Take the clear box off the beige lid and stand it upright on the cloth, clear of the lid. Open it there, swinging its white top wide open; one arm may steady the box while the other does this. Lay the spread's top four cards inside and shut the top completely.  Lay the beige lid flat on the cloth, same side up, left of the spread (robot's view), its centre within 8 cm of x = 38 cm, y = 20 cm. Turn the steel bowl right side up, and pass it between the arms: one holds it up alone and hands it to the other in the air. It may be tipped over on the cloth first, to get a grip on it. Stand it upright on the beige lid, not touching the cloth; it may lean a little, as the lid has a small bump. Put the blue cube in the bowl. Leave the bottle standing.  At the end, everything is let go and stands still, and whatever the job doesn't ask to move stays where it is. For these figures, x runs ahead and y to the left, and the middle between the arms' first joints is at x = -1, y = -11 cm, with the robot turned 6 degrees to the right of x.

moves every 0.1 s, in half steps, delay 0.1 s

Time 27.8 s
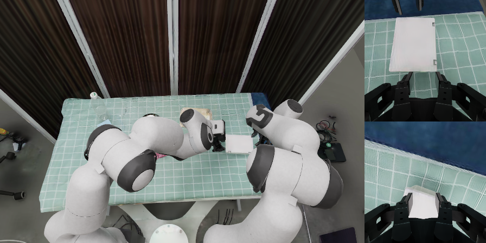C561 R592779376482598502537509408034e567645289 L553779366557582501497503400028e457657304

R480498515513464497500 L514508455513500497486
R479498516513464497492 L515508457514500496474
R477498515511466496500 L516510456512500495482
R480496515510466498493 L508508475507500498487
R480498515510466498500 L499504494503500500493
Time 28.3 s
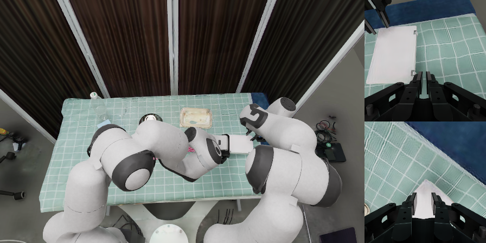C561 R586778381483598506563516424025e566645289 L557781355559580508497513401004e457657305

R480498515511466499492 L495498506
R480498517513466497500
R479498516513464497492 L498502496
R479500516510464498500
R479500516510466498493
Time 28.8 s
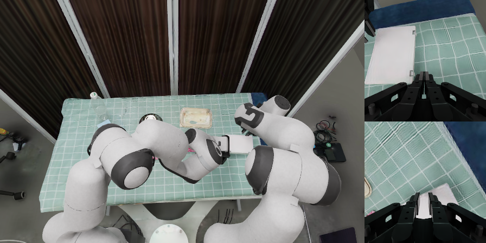C561 R580777385482598510585520452014e566645290 L557781355560580509497513401001e457658306

R480500517511466499500
R489500509508480499500
R492500506506484499500
R488500508507478498500
R484500510507480498500
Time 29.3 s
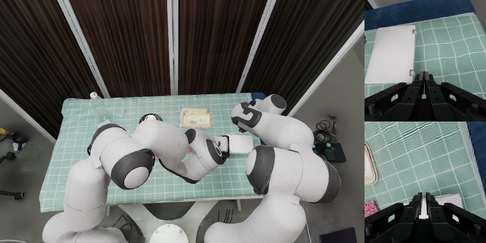C561 R576777389481597512595521475008e567645290 L557781355559580509497514401001e457658306

R495500506504490498500
R497500503503490500492
R495500506506484499492
R488500508506482499494
R489500509506482499500
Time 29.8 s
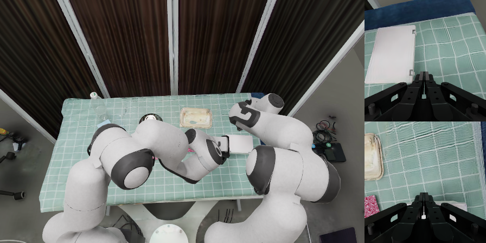C561 R573777391480597514597521492001e567646291 L557781355559580509497514401001e457658306

R495500506503490500500
hold
hold
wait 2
R500516497 L521506499
R499530494 L541514501
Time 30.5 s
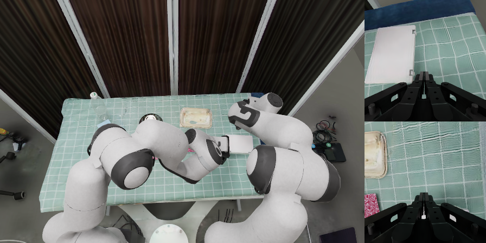C561 R572777392480597514598521496001e568646292 L557781355559580509497514401001e458659306

R498538496501498498499 L554522501
R500532497 L546522504500498500499
R498518499 L527512505
R500514497 L525508505
R500512497 L522510502
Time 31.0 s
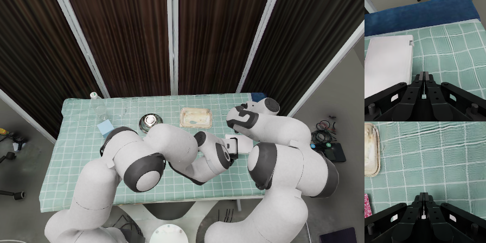C561 R572784391480597514598521497001e569649294 L567785355560580509498514401001e465663306

R500514497 L523512504
R500512497502498501499 L517510504499498502499
R500508497 L513506506
R499504494 L512506505
R499502492 L509506508
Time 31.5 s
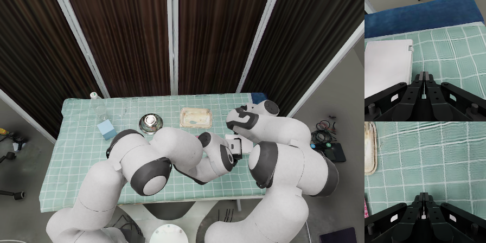C561 R572787390479597514598521498001e570650295 L572786355559580510498513401001e469666304

R499500489 L504506514
R500498487 L503504515
R499498492 L502502510
R498500493 L502502507
R497502495 L501502506
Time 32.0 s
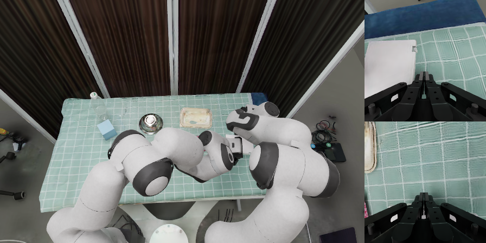C561 R572787388480597515598521498001e570649295 L572787356559580509498513401001e469666304

R497500495 L501502506
R497500495 L501502506
R497500495 L499502507
R498500496 L501502508
R498502496 L501502508
R499496494 L501502508
R499492494 L501502508
R498484493497500500499 L499500510
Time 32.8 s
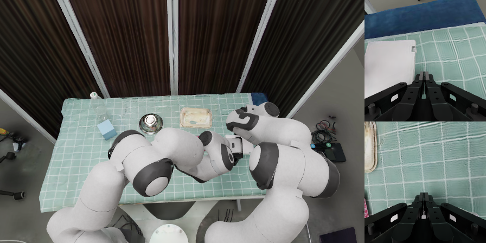C561 R572786388479597515598521498001e570649294 L572787356559580509498513401001e470666304

R498480493494500501499 L499500510
R498478493492498501499 L499500510
R501480493490498499499 L499500510
R501480493486498498499 L501500508
R501480493483496499499 L499500507
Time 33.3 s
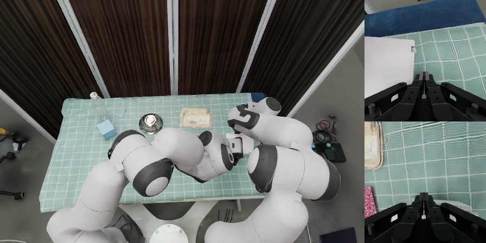C561 R571781387479597510598521498001e568647292 L572787356559580509498513401001e470666304

R501480490477496499499 L499500502
R502480488476496501499 L500500497
R502480486474494499499 L498500493
R503482487477494499499 L496500489
R503480487480496499499 L492498485
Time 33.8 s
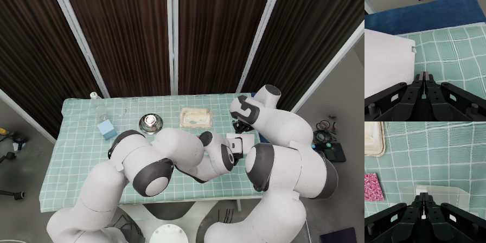C561 R571775383478597487598522498001e567647293 L572787356559580510499513401001e469666304

R503478484483498499499 L490498481
R504476480486498498499 L485492474
R504476477488498498499 L482490469
R502478473493498499499 L474488465
R502480473 L471486463
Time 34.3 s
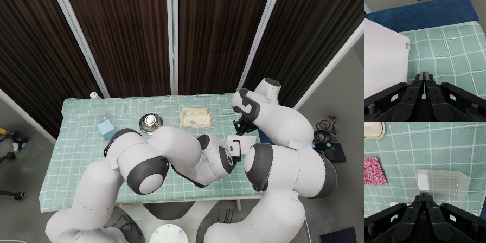C561 R571770377479594475598522498001e566647293 L569785351559580510499513401001e466664305

R501486467 L468484460
R501488464 L466482456
R500494469 L465472471497500503499e484454463
R500498487 L475474489e502450444
R501498490 L478452495492500506499
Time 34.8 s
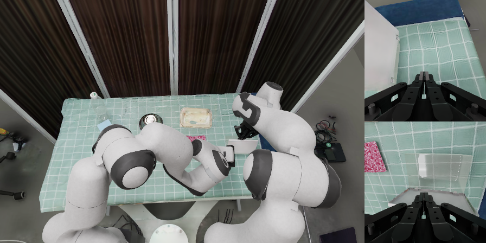C561 R571767369479594474598521498001e564642287 L560781344558581510499513401001e458658304

R502498486 L469456490491500511499
R501498477 L451456493490502515499
R499500479 L452448499490500512499
R499500479 L453450497488500514499
R502500488 L468470494492500509499
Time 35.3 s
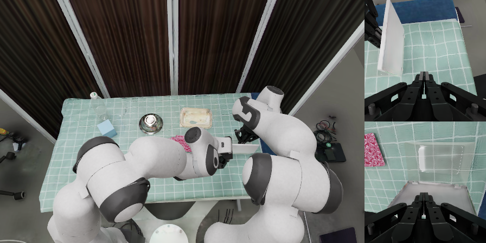C561 R570768363479594474598521498001e563640283 L550766345550587503498505400001e455643285

R502500488 L463476501494500508499
R502504486 L455478507494500510499
R500504482 L449470512493500512499
R500502484 L450470513495500506514
R502502486 L450486513497500503508
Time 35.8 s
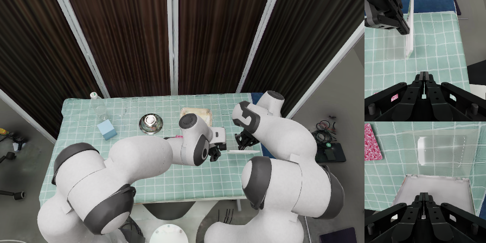C561 R570769359479594474598521498001e562639281 L541758348544590500499500400002e449638279

R502504488 L438494524500500503513
R502504491 L439488527
R500476516 L440492528497502503511
R499452536 L437498528499500504507
R497454534 L458500519500500503506
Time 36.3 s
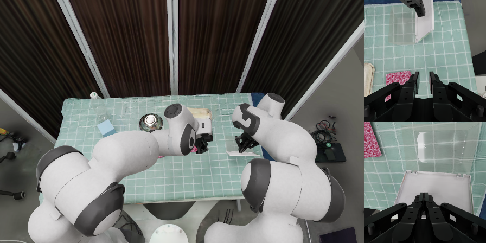C561 R571767358479594474598521498001e561638279 L525756356542591500500500400021e443636277

R482476524503500497514 L460498516499502502508
R471494523505500497507 L452498520497502503508
R474492522505500497507 L454498524499500502508
R467494517507500495515 L455498523499500502507
R456504518509498495513 L458498519499502502507
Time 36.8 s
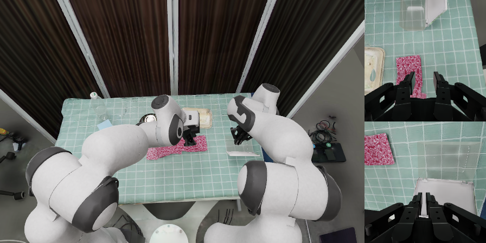C561 R565762364481595477598519499010e559637278 L513755363541591500501500400032e439635277

R457506514508498494510 L462500518499502502505
R459506512508500494514 L458496519499500502507
R462506518509500495512 L458496522500500503507
R464506515507500495510 L461498519500500503507
R456506515508498494513 L462498518499502502508
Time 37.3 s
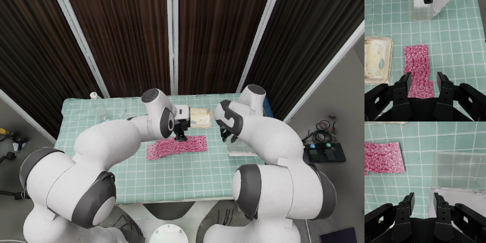C561 R553763367485598483599515502033e555637278 L502754370539592501501500400044e437635278

R459504521511498493512 L467500514499502502505
R437508523512498492522 L451500524497500503509
R434510520511498491514 L449498527497500503505
R445512522512500492525 L458498525499502502510
R450516523511500493516 L461500522499502502505
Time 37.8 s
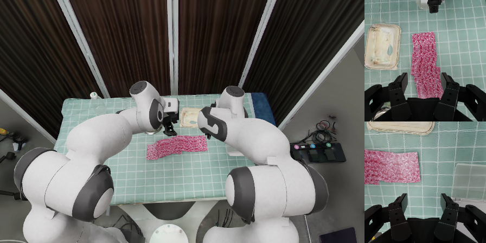C561 R539765372492599492599509505058e551637279 L491752377538593501502500400056e435635280

R455522520512498492522 L458500522499500502509
R458526519512498492513 L458498522499500502505
R467536514508500494514 L462498520499502502509
R474544512504500498505 L462502520499502502505
R484552513 L465502520499500502507
